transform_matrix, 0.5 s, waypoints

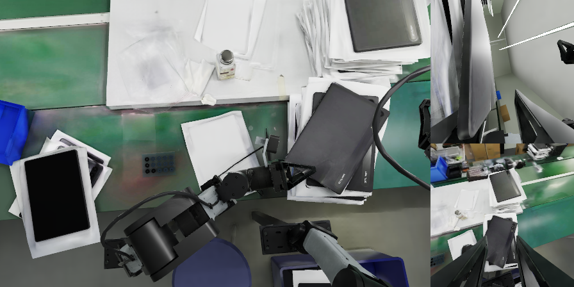R 232 -329 440, 72 -21 -66, -28 -96 0, 46. L 186 -226 173, 10 -97 21, -20 19 96, 46. Camera 145 1 766, 20 -2 -98, -8 -100 0
right matrix: 0.633 -0.277 0.723 0.232 -0.179 -0.961 -0.211 -0.329 0.753 0.004 -0.657 0.440; gripper: 0.046
left matrix: 0.975 -0.198 0.098 0.186 0.136 0.188 -0.973 -0.226 0.174 0.962 0.210 0.173; gripper: 0.046

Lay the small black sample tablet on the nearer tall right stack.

right matrix: 0.632 -0.282 0.722 0.232 -0.180 -0.959 -0.217 -0.329 0.754 0.008 -0.657 0.441; gripper: 0.045
left matrix: 0.989 -0.108 0.098 0.180 0.106 0.077 -0.991 -0.217 0.099 0.991 0.088 0.141; gripper: 0.045
